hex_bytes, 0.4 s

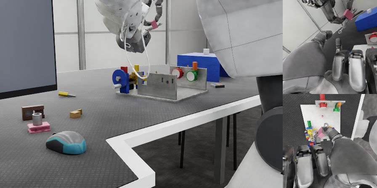R 43 -9 1259, 33 84 42, 91 -41 10, 16, tips -48 -85 193, -47 -108 194, -28 -79 94, -8 -80 88, 11 -86 81. L -21 17 1201, 29 -28 91, 25 95 21, 17, tips -47 85 188, -46 111 189, -26 85 90, -5 87 85, 13 92 75. Camera 251, 0 20 98, 100 0 0

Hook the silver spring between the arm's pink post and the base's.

7A07D78E28B17F6705FFF8008008008008008008008008008008008008008008007DF7377827DD8F7984CD5800800800800800800800800800800800800800800800
